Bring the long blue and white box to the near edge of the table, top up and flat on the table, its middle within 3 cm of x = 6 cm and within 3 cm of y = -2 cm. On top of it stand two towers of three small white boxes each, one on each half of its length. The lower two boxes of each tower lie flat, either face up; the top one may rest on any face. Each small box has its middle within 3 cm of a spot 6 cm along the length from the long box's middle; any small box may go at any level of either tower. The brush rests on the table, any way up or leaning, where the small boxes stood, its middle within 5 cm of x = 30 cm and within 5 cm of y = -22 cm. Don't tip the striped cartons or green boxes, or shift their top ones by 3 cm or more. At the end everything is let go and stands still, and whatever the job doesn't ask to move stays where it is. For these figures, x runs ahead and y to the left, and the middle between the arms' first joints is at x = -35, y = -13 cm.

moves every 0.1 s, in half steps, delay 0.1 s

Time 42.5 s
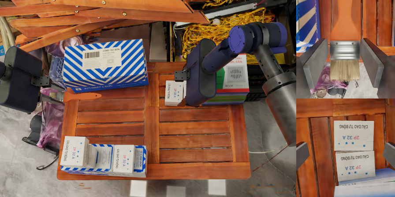C568 R512698336467594506508496600091e573618251 L422689329546589501502500400036e351630249

R501500507
hold
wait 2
R491520505
R481540508
R478544508
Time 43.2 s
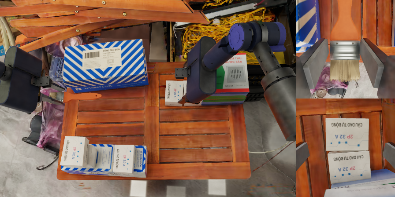C568 R511701339467594506508496600091e570615253 L422689329546589501502500400036e351630249

R481538508
R488520505
R496504501
hold
hold
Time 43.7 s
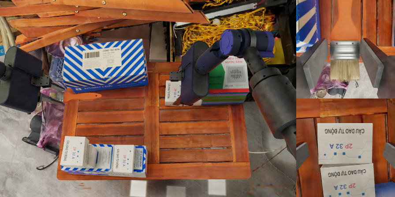C568 R508707340466594506509496600091e564612256 L422689329546589501502500400036e351630249

hold
R497510500
R494518500
R492524499
R489528502
R489526502
R487524503
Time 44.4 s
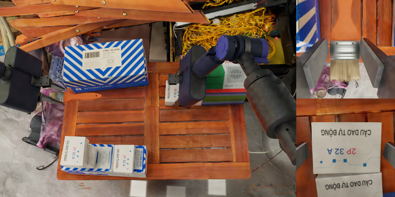C568 R507713340467594506508496600091e560608257 L422689329546589501502500400036e351630249

R493514501
R494498502
hold
hold
hold
